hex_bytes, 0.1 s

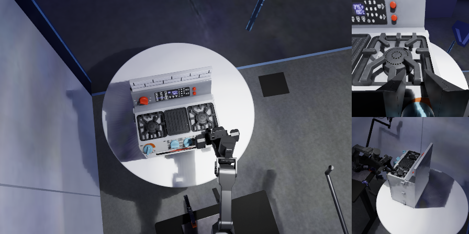R 161 1166 314, -18 47 86, 98 2 19, 23. Camera 1545, 0 96 30, 100 0 0

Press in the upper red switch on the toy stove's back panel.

8047F77FC8118017FBB99
